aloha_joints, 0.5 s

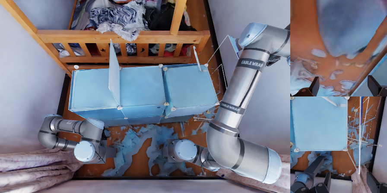R joints -112 -90 -61 -119 90 -28, 362 -592 1149, 0 0 -100, 11 -99 0, 66. L joints -11 -202 -109 11 76 -23, 212 357 71, 15 -52 -84, 96 27 0, 87. Camera -31 -54 1786, 37 -1 -93, -2 -100 0
[-0.193, -3.533, -1.898, 0.191, 1.322, -0.401, 1.00, -1.950, -1.572, -1.064, -2.080, 1.573, -0.497, 0.75]

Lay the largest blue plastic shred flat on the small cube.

[-0.297, -3.612, -1.686, 0.031, 1.346, -0.352, 1.00, -1.950, -1.572, -1.064, -2.080, 1.573, -0.497, 0.75]
